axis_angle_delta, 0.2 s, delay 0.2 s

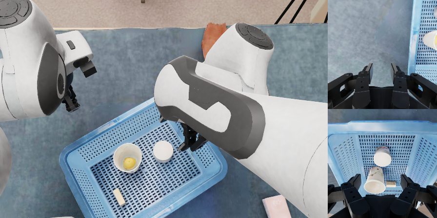R 299 26 153, -27 34 -90, -78 -63 0, 72. L 345 279 175, 0 0 -100, -78 -63 0, 33. Camera 81 20 891, 35 5 -94, 13 -99 0

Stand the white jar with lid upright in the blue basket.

right position: -0.2 -0.1 0.3; rotation: -0.83 -0.51 0.23 0.5; gripper: 7.2
left position: 0.0 0.0 0.0; rotation: 0.78 0.43 0.45 0.1; gripper: 3.3
